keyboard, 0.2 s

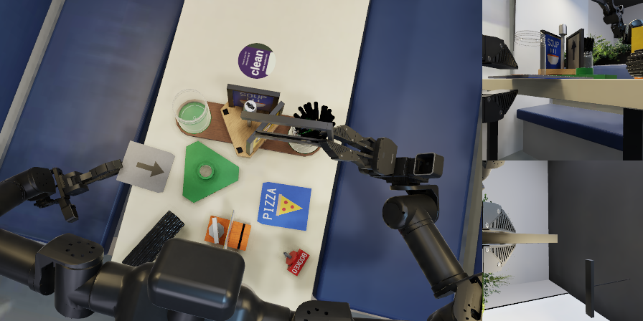R 175 833 193, -85 -50 19, 21 1 98, 14. L -385 1261 206, 92 0 39, 1 100 0, 29. Camera 1259, -1 98 17, 100 1 0

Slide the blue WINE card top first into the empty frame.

R> x14 L> d5 r1 w2
